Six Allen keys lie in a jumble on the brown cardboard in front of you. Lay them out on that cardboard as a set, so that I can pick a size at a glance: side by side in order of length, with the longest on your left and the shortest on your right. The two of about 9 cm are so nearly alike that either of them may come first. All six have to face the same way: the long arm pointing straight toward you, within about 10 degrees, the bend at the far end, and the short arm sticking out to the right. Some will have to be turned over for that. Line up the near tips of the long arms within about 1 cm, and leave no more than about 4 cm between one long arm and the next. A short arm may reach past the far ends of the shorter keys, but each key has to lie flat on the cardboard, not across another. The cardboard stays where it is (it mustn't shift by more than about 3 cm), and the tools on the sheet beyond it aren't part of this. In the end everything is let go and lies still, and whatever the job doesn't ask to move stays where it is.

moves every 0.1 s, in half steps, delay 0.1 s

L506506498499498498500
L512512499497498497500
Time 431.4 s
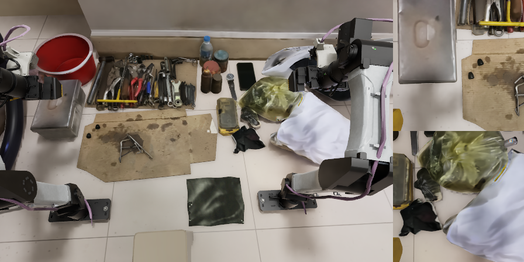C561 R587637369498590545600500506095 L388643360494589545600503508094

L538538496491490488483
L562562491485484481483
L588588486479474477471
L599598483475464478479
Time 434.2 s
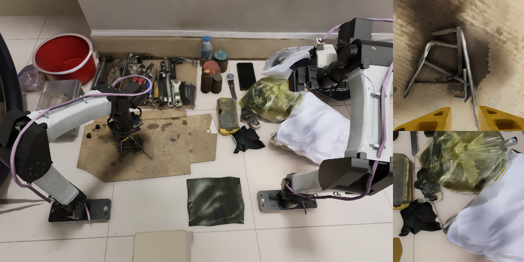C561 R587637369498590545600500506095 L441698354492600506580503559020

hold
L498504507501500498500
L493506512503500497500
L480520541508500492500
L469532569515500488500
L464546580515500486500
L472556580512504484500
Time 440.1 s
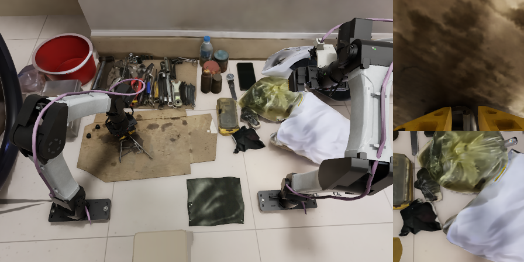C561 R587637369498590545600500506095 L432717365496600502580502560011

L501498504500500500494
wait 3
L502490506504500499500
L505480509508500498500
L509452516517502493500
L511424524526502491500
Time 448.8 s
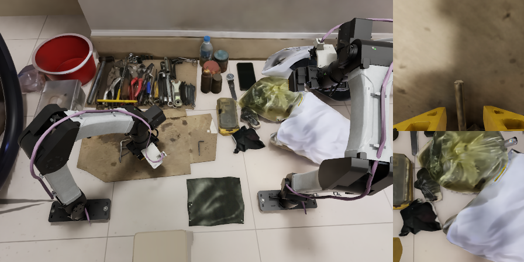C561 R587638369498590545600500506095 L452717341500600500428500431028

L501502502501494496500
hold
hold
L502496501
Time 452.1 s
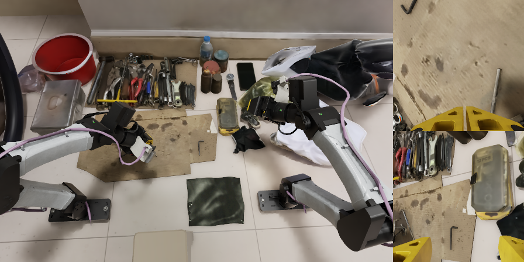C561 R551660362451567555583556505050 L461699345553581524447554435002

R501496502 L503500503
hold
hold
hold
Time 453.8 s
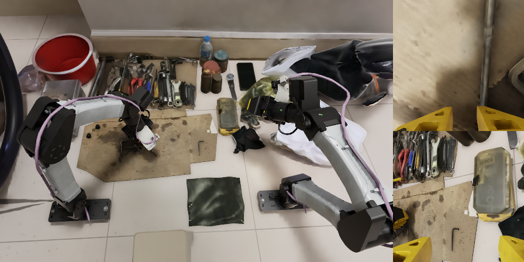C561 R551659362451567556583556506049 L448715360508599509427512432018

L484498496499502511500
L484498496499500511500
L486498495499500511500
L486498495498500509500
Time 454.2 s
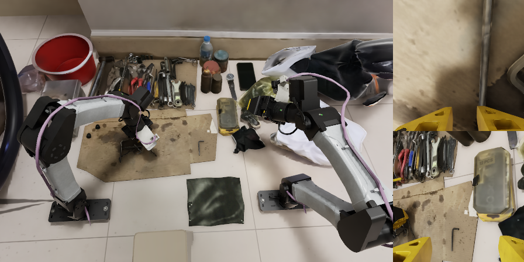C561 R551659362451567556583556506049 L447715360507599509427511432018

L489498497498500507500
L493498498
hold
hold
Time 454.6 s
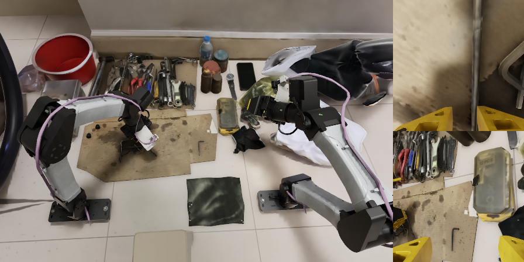C561 R551659362451567556583556506049 L446714360504600509427509432018

hold
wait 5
L502502499498500501500
L501508498496502501500
L498514494495502504500
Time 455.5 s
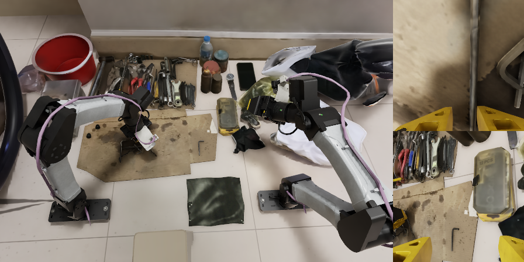C561 R551659362451567556583556506049 L446715360504600508427508432018

L497518490493502504500
L497522488491502505500
L497516490493502504500
L498510492
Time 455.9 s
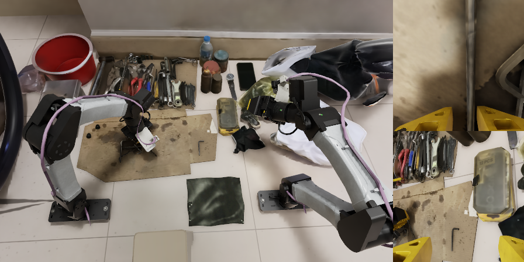C561 R551659362451567556583556506049 L445718359501600504426504433018

L500504494
L500502494
L500502494
L500502494
L500502494
L498502494
L498502494
L498502494
L499502496
L497502497
L497502497
L499502496
L499502496
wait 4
L499502496498500501487
L499502496498500501487
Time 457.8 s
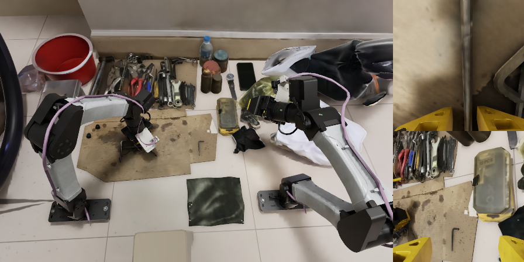C561 R551659362451567556583556506049 L445718358500600503426502433011

L502500499500500500494
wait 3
R495502497501498502500 L503490503503498497506
R491502496500498506500 L504480507507498496500
R468506490501496518500 L510446514518498489500
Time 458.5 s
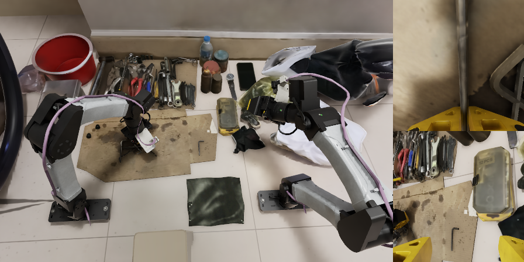C561 R551660362451567555583556505049 L445718358500600503426502433005

R446502484504494530500 L514412521526498482500
R418502475504488546493 L530396525537498467500
R404494474505488557493 L542396524539498454500
R396488476501484564493 L561412510539500431500
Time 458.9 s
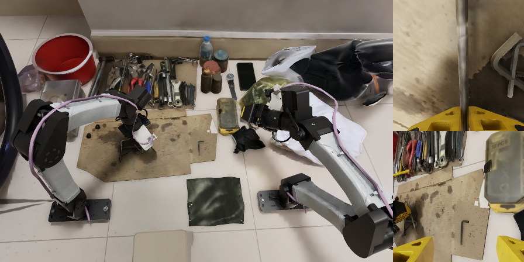C561 R543667357439561551574567508043 L446708359511598515427518434005

R392480478499482566500 L583420506542504412500
R391472480498480569494 L602412508548512394500
R390470478496476569500 L615394518553520382500
R390466476492472569495 L625376526560530378500
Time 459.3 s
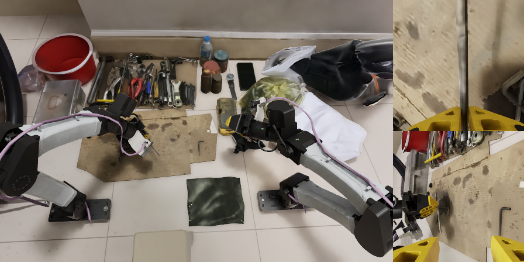C561 R528672352420544541552585509036 L455704353548584525439552441005

R389462474491468567500 L629362525564540377500
R378456471489462565500 L629350519569550382500
R370450465489456565500 L624338514575558386500
R366442466492452562500 L612340507576560398500
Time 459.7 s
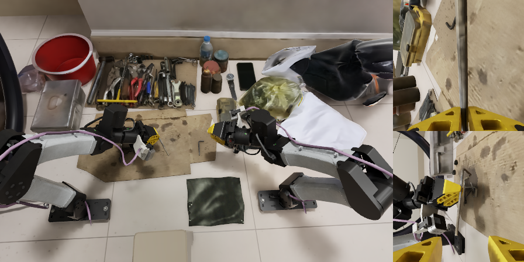C561 R511680348407530521531595501034 L472697353585546526465586462005

R368434465494452560500 L600342495578562406500
R397418478504464553500 L574358490569552425500
R430414486508474544500 L552374486559540442500
R468428490511484532500 L533386491549526458500
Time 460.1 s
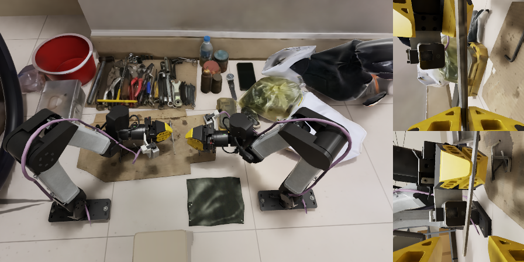C561 R494679345401512502512599497034 L484688353598513512489598486005

R484450494508490521500 L520406497537514469500
R488470493506492513500 L512432499525508479500
R490480494502494508500 L509448502517504485500
R491484496502496508500 L509456504513502488500
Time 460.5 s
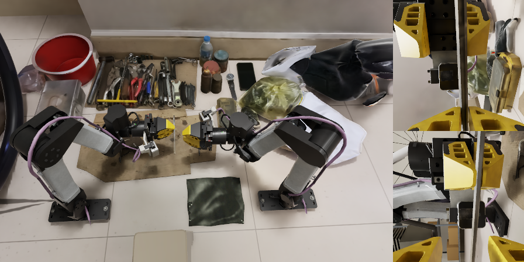C561 R493675344400506499506600500034 L485681352600504507497600497005

R491484496502496506500 L508460506511502489500
R491486498504496505500 L508464506512500491500
R494490500 L504474505509500494500
R498496499 L501486502
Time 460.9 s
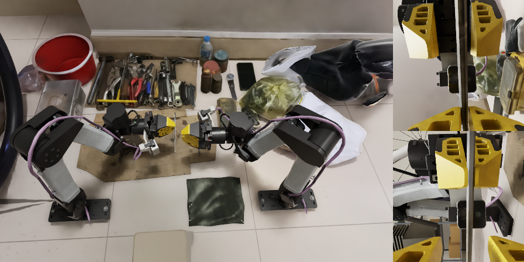C561 R492673344400503498503600501034 L486677353600499506501600501005

L501492502
L501494502
L501494502
L500496500
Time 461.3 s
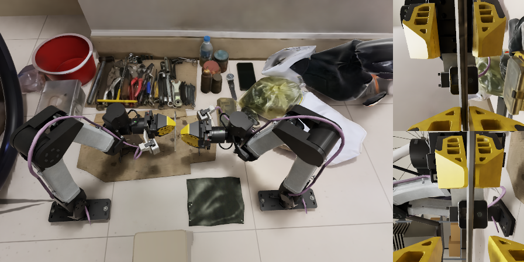C561 R491673344400502497502600501034 L487676353600499506501600502005

hold
hold
hold
hold
hold
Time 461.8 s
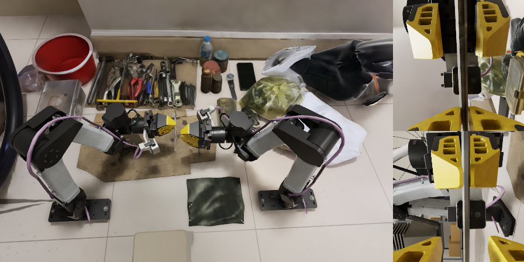C561 R491673344400502497502600501034 L487675353600498506502600503005

L498504501
hold
hold
hold
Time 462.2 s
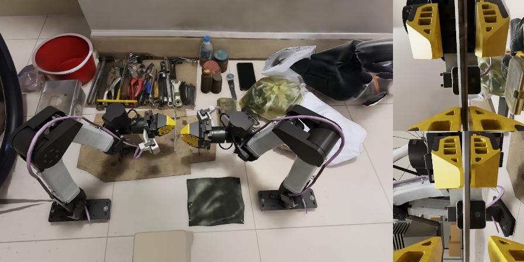C561 R491673344400503497502600501034 L487676353600499506501600502005

R496504499
R489504499
R473504499500494500500
R459500501501492502500
R460494505503494503500
R468488505503496503500
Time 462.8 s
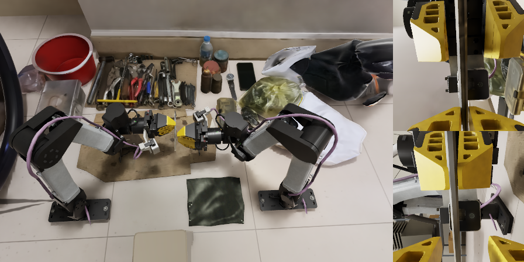C561 R486675343400504493504600500034 L487676353600498506501600502005

R485488504
R489490507
R493494506
R493494506
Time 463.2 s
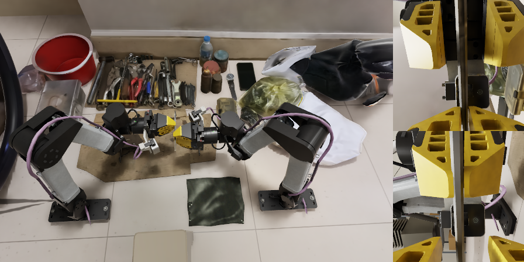C561 R485674343400503492503600501034 L487676353600499506501600502005

R493494506
R493494506
R495494505
hold
hold
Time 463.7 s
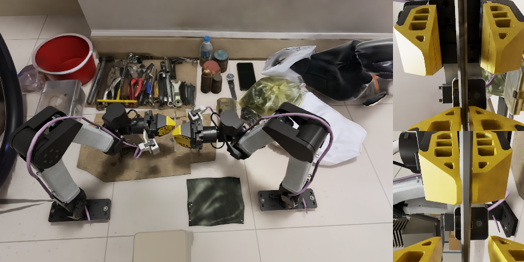C561 R484673343400502492502600502034 L487676353600499506501600502005

hold
hold
hold
hold
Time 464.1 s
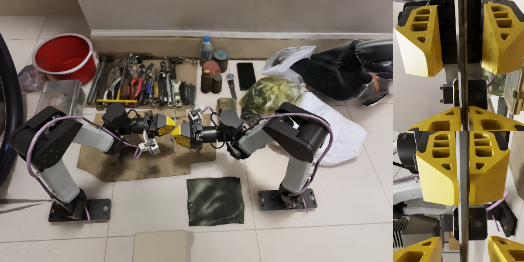C561 R484674343400503492503600501034 L487676353600499506501600502005

R500498500500500500472
R500498500500500500472
R500498500500500500488
hold
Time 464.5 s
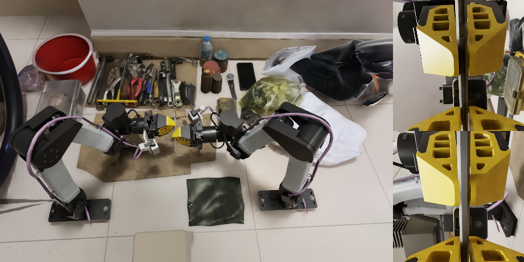C561 R484674343400503492503600501006 L487676353600499506501600502005

hold
hold
R500498500500500500507 L502500499500500500514
L502500499500500500514
L501500502500500500510
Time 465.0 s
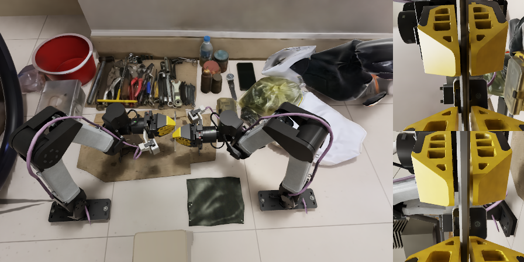C561 R484674344400504492504600500006 L487676353600499506501600502018

R500494500
R500494500
R500494500
R500494500 L490500501500496500500
R500494500 L477500500500494500500
R500494500 L460500498496488501500
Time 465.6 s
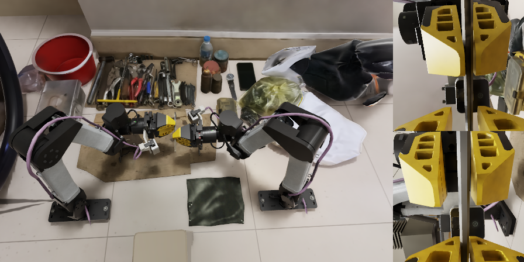C561 R484674344400504492504600500006 L486676352600499506501600502019

R500494500 L445500503494484502500
R511494501503502503500 L442506508477476506500
R521496502501504502500 L445518513458470514500
R538500504499508498500 L438534517431458521500
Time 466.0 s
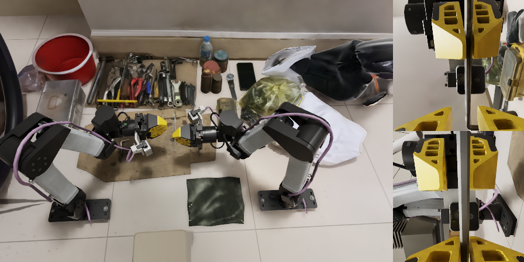C561 R484673343400503492502600501006 L477674352599501516500600498019

R554504502496512495500 L428550524410446529500
R540514510494514485500 L416570525395436535500
R515530517489516474500 L409588525386430539500
R488558526482520451500 L405598524383426542500
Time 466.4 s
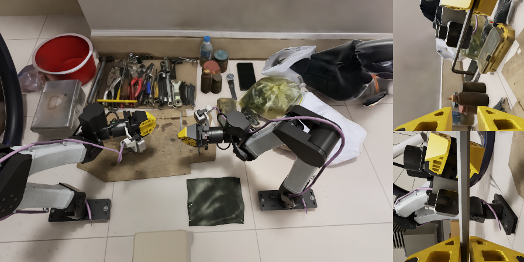C561 R490671343400504497504600501006 L466675355590521538495592462019

R475580532479524431500 L402596521385424544500
R468592534481524414500 L397592511390422546500
R472608528481520401500 L393588502395422549500
R483628528482516389500 L389582497403422553500
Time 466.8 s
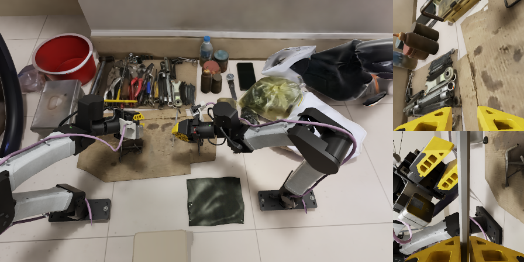C561 R481674349405531506531595494006 L453683360566558548500564423019

R494644522484512380500 L386582494408422556500
R505662517487504369500 L385580490412424559500
R519664509488496364500 L384572486417426562500
R532654504492486363500 L390558484429432561500
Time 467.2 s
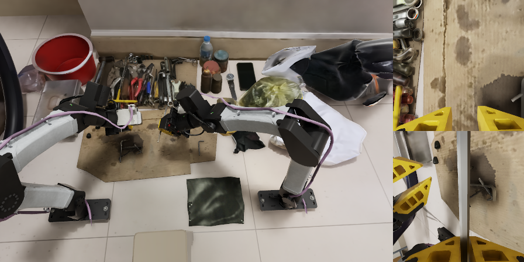C561 R468683356430571508571570491006 L439692362530588536518531407019

R544642501494480365500 L398548482439440558500
R559634490493478375500 L421534476454456546500
R576626481490478387500 L442522476468470534500
R594612472487484408500 L463512479479482520500
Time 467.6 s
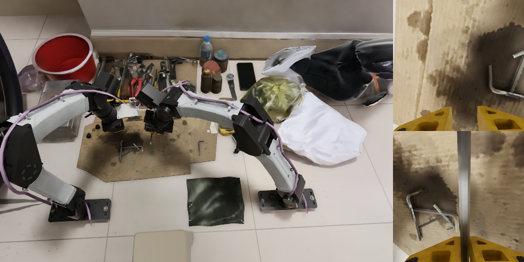C561 R460697360470595506595530500006 L428698362502598519535517408019

R596594474485490429500 L475506484487488512500
R590568473486494448500 L485506490489492507500
R568546482489496461500 L488506493491494505500
R549532489493498473500 L490506494491496505500
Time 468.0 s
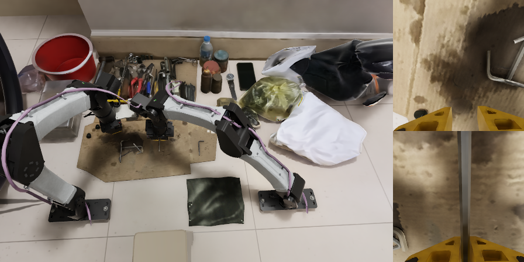C561 R465706358491600501599509504006 L426698361498599516537516408019

R541528491494500477500 L490506494493496504500
R541530489494500477500 L493504496495496504500
R541530489494500479500 L495502495
R539532489494500479500
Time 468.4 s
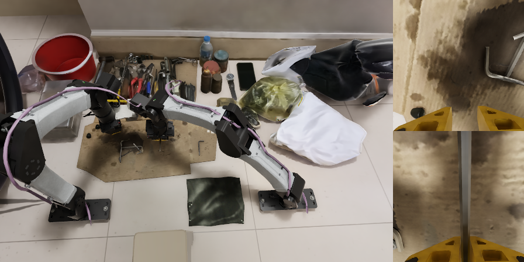C561 R466706358492600502600508504006 L425698360496599513538514409019

R537530490493500481500
R530526490493500483500
R521516492495500489500
R512504497
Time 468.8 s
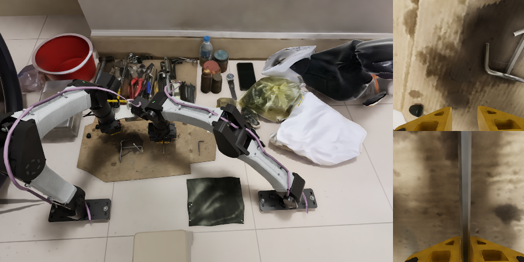C561 R470710357500600499600500504006 L424698360495599513539514409019

R504498501 L504500501
L504500501
L504500501
L504500501
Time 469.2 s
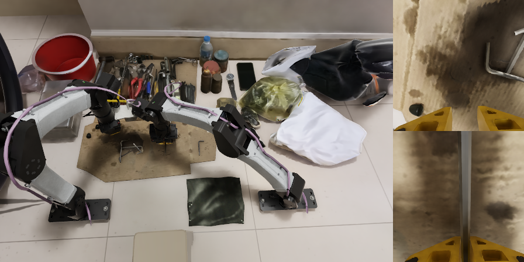C561 R470710356501600498600499505006 L425698360495599513539514409019

L504500501
L504500501
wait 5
R498500501 L501502498499496498500
R498502501500500500500 L501502498499492498500
R501510502499500496500 L504508491502470493500
R502516501498500492500 L505512482503450489500
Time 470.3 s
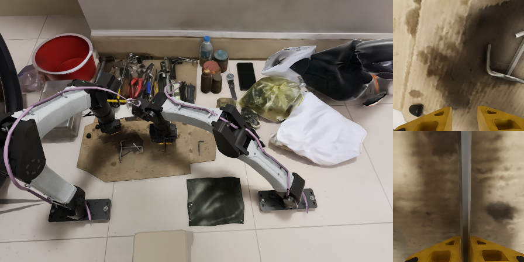C561 R470710357501600498600499505006 L425698360496599513543514411019

R506518500497500490500 L509518471505422482500
R512520497497500488500 L511516466507404479500
R515512496497502490500 L516514467508392475500
R512506499500502494500 L517514471509386473500
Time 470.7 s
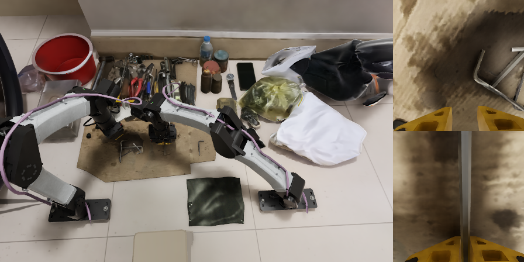C561 R470713357504600497600497505006 L427702355499599513576510435019

R508502500 L515518471507384471500
R508502498 L515520471505384472500
R508502498 L510526476498400478500
R508502500 L506534478494414485500
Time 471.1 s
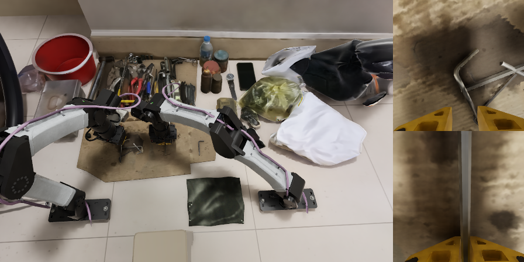C561 R470712357504600498600496505006 L429705350503599514599499484019

R508502500 L502538483490442494500
R508502498 L497544482486464502500
R505502496 L494538485487482506500
R505502496 L492530486489490505500
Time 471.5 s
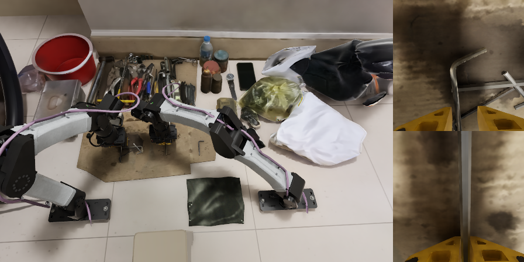C561 R471713357505600498600495504006 L430710349503599510600496508019

L492518488495496505500
L493514489
R498496501 L493512489
R498496501 L492510488497500505500
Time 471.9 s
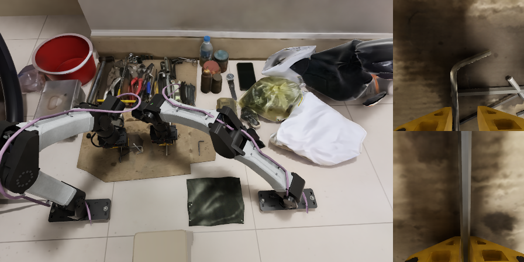C561 R471713357506600498600494504006 L431711349503600509599496510019

R498496501 L492510488497500505500
R498496501 L491510488495502505500
R498496501 L494508491
R498496501 L495506495
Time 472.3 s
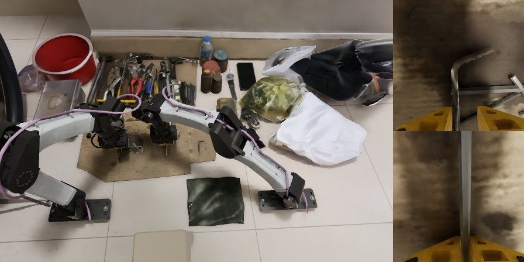C561 R471713357506600498600494504006 L430712348503600508599496511019

R498496501 L495504495
R498496501 L495502495
R498496501 L495500497
R498496501 L495500497
R499496502
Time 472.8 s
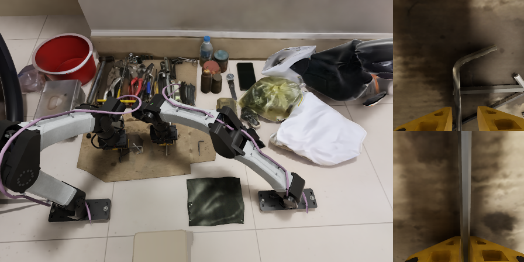C561 R471713357506600498600494504006 L430713348502600507599497511019

R499496502
R498496501
R498496501
hold
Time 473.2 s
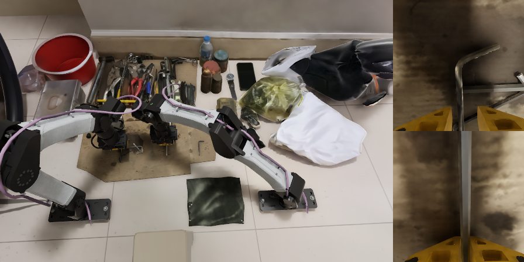C561 R471713357506600498600494504006 L430713348501600507599498510019

R498496501500500500514 L500500500
R498496501500498500513 L500502500
R496486501501498504508 L499510496496498501500
R495478504502500506500 L496516495495498504500
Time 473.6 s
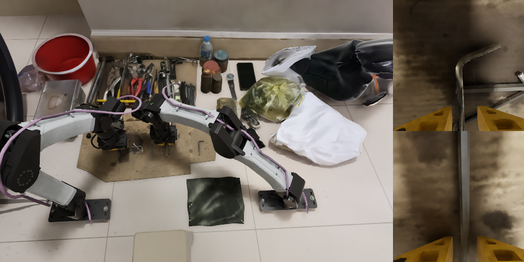C561 R471713357506600498600494504018 L430713347501600506599498510019

R491446505506500513500 L496520493491496505500
R485412506509498518500 L495522491491496505500
R483410507510498520500 L496518493493496504500
R485424506509498518500 L498514494494496502500
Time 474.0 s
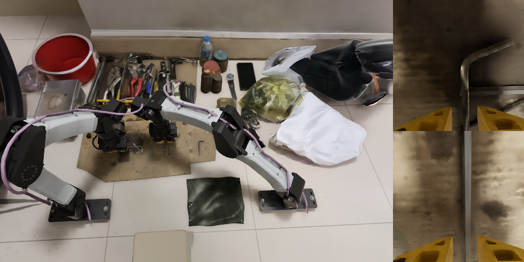C561 R470704357500600501600500504018 L429716346499600501600501510019

R490458503505500511500 L499510496
R494486502 L499506498
L500504500
hold
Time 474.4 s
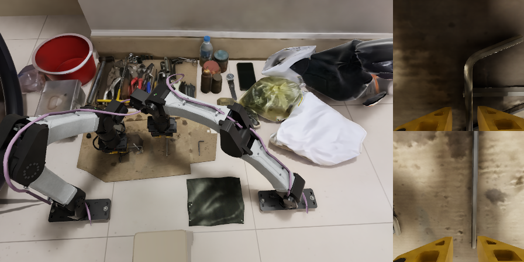C561 R469699358496600503600504504018 L428717345498600500599502510019

hold
hold
hold
hold
hold
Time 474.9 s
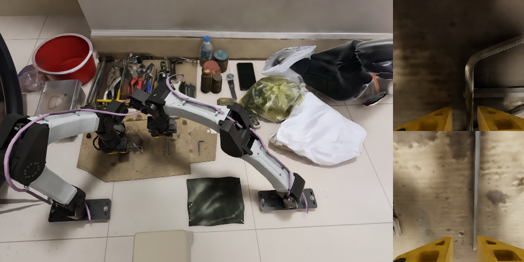C561 R469699358495600503600504504018 L428717345498600500599502511019

hold
hold
hold
hold
L502500499500502500486
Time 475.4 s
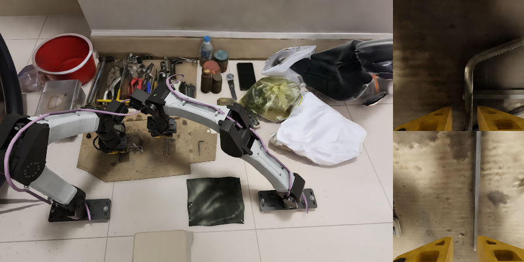C561 R469699358495600503600505504018 L428717345498600500599502511019

L502500499500502500486
L502500499500500500494
hold
hold
